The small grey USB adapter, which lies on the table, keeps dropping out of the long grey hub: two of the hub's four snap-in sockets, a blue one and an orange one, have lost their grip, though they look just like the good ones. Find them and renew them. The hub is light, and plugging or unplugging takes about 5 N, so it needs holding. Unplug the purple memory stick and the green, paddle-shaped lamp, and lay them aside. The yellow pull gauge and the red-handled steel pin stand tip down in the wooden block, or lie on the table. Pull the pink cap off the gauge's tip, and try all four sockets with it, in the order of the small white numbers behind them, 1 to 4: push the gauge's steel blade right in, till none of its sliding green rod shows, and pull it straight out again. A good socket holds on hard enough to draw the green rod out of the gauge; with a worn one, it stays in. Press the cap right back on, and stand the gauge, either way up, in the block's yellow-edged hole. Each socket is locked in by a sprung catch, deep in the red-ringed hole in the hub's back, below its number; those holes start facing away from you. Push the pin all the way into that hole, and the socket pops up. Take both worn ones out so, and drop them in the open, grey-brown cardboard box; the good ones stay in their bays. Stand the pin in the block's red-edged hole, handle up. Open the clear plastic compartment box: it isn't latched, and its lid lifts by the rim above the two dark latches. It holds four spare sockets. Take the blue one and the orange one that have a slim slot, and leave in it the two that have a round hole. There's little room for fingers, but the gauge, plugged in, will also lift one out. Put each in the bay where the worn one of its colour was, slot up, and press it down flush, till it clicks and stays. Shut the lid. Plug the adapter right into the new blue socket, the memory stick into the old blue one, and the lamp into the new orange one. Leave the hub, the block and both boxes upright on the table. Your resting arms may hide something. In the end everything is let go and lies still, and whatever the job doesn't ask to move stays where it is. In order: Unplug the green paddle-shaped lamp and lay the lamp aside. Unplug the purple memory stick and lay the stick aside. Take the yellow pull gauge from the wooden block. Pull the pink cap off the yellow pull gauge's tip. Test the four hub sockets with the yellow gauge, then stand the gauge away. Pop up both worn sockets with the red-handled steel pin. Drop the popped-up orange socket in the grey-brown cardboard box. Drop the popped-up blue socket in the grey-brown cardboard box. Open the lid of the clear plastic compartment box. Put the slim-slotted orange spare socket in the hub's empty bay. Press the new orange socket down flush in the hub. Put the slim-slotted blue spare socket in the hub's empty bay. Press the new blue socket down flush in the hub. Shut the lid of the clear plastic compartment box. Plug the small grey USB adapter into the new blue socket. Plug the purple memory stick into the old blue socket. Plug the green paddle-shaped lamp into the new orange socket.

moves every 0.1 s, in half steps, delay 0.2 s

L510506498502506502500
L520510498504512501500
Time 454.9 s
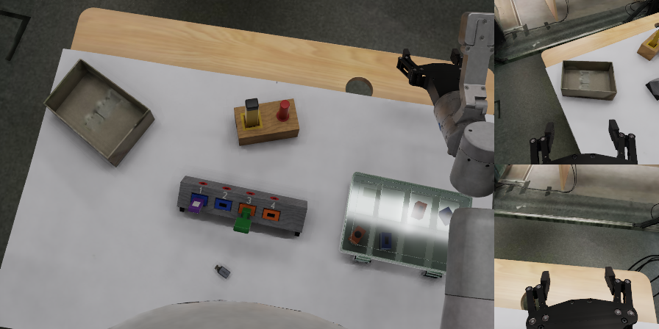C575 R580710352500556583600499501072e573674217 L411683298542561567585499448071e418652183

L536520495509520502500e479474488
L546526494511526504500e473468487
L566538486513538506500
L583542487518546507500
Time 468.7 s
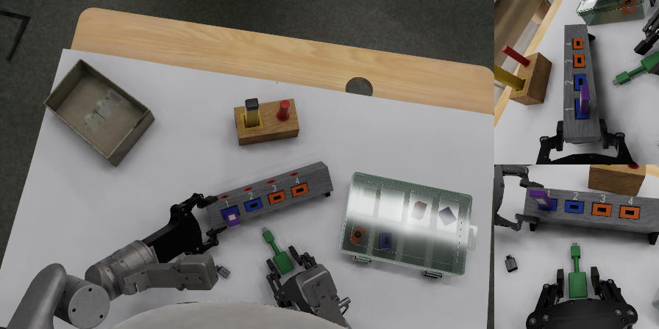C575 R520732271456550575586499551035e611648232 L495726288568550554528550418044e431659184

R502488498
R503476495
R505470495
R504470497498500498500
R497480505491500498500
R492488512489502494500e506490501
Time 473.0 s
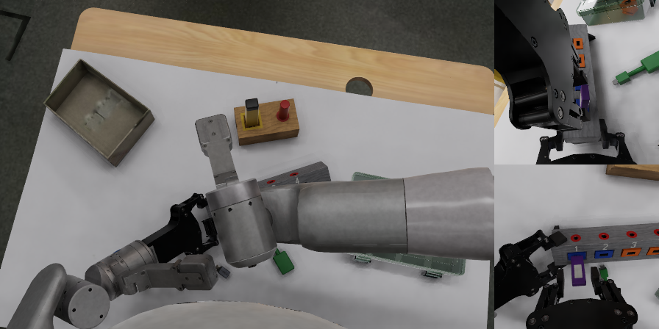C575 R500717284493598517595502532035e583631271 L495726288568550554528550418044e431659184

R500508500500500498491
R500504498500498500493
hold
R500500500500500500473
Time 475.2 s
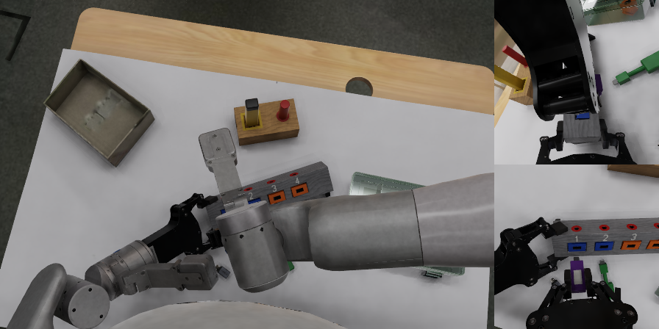C575 R502716280488597523593503536017e587629270 L495726288568550554528550418044e431659184

R529534438532478520490
R530540431539476523490
R532546421537474524490
R532548421535474524490
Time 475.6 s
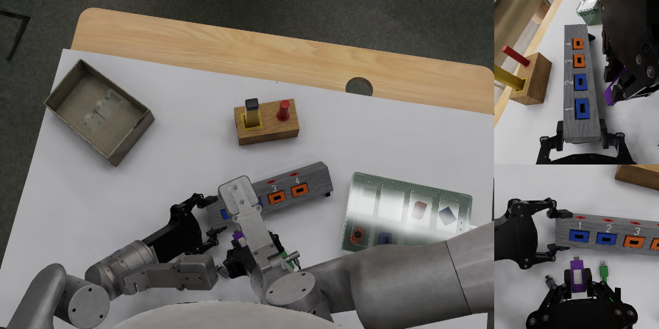C575 R505720274470584545586504550017e596631264 L495726288568550554528550418044e431659184

R530544433532478520490e551554415
R528540442528482517490e550554407
R528534454521490512490
R520524464516492509490
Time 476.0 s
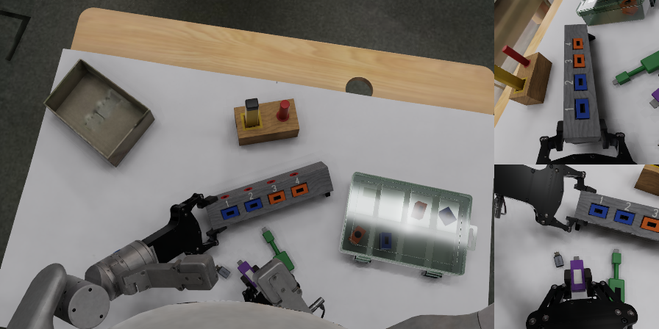C575 R509726262446562558574502567017e604639253 L495726288568550554528550418044e431659184

R510514478511494506490e519520452
R508514486507496505490e523516447
R509518492
R503520495
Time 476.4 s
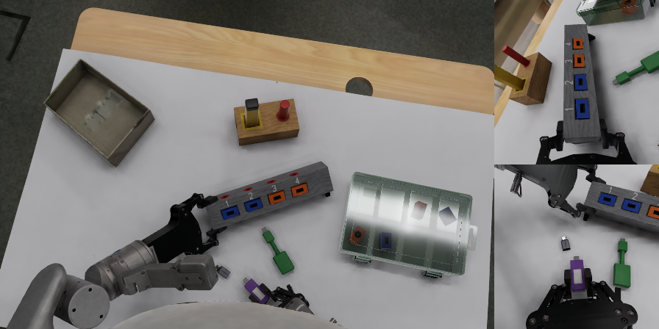C575 R511729256438551560570500572017e609644242 L495726288568550554528550418044e431659184

R498516500e508512466
R496514501e512512457
R506512499
R502506498
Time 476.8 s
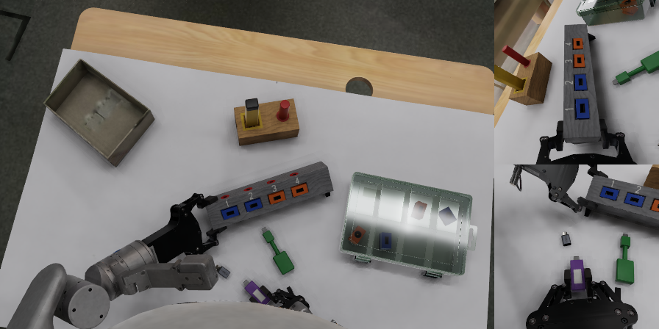C575 R511732256438550561570500572017e610647236 L495726288568550554528550418044e431659184

hold
hold
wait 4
R500498500500500500514 L500500500500498500517
R500498500500500500514 L500500500500498500517
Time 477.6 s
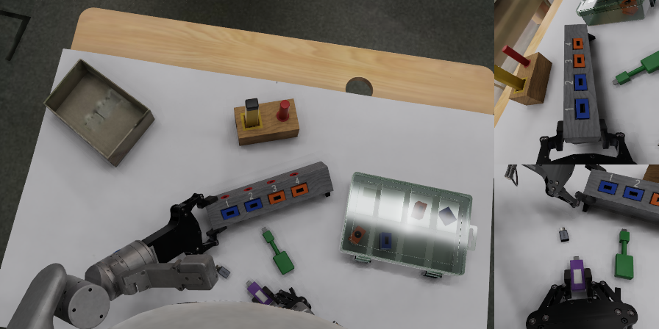C575 R512734255438550561570500571017e611647233 L495726288568550554528550418044e431659184

R500500500500500500512 L500500500500500498515
hold
hold
hold
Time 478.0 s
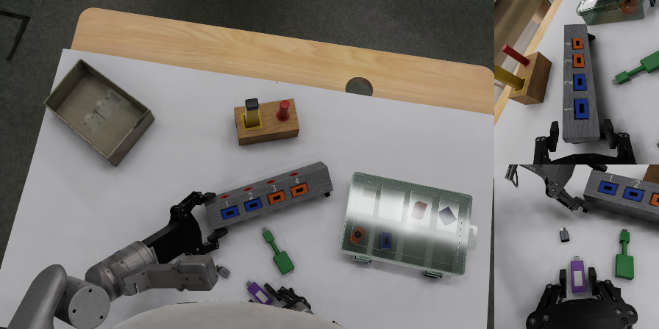C575 R512734255438550561570500571029e611647233 L494727288568550554528550418059e431659184

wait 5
R502486498 L499490494
R505474495 L498482488
R510470498e529480470 L494472481
R511472502500498498500e530480464 L493468475
